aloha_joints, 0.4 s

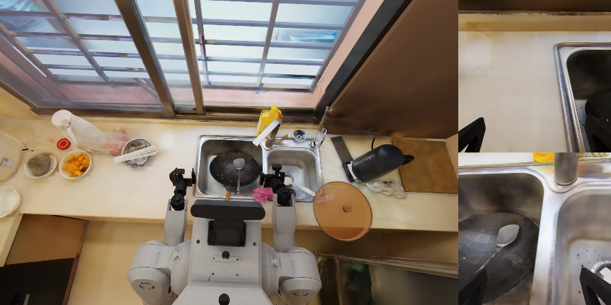R joints 25 -7 -3 128 -13 -55 6, 438 -217 93, 74 20 -64, 13 -98 -16, 85. L joints -32 3 2 -125 3 27 -1, 438 245 86, 92 2 -39, 2 -100 -1, 89. Camera 76 2 1281, 37 0 -93, 4 -100 1
[-0.557, 0.046, 0.040, -2.187, 0.056, 0.465, -0.012, 0.99, 0.434, -0.130, -0.060, 2.242, -0.232, -0.952, 0.108, 0.95]

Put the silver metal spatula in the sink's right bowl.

[-0.554, 0.047, 0.043, -2.190, 0.058, 0.471, -0.010, 0.99, 0.394, -0.423, 0.067, 2.247, -0.877, -0.944, -0.383, 0.74]
